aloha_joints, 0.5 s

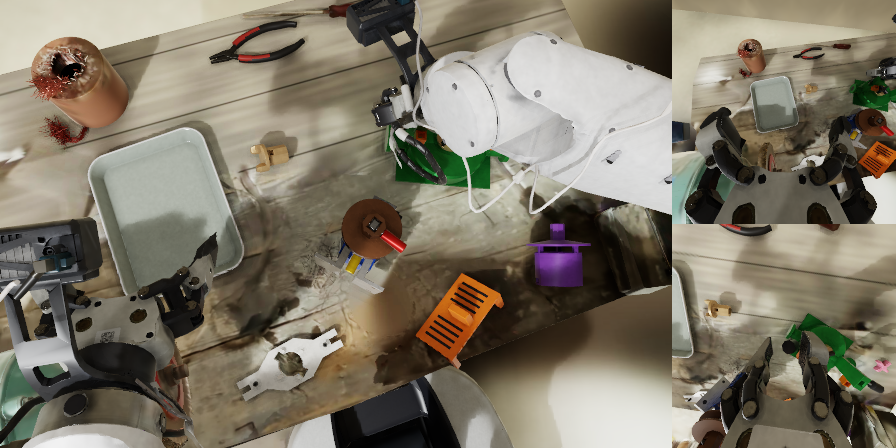R joints 17 -69 -2 -74 3 44 68, 587 -78 137, 47 8 -88, 16 -99 0, 38. L joints 26 -25 -62 -132 22 44 -77, 457 237 283, 82 -13 -55, -15 -99 0, 120. Camera 344 107 703, 19 -11 -98, -31 -95 4
[0.459, -0.430, -1.090, -2.307, 0.391, 0.767, -1.346, 1.00, 0.299, -1.197, -0.040, -1.290, 0.044, 0.768, 1.182, 0.31]

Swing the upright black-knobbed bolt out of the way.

[0.459, -0.430, -1.090, -2.307, 0.391, 0.767, -1.346, 1.00, 0.273, -1.236, -0.043, -1.247, 0.044, 0.763, 1.163, 0.30]
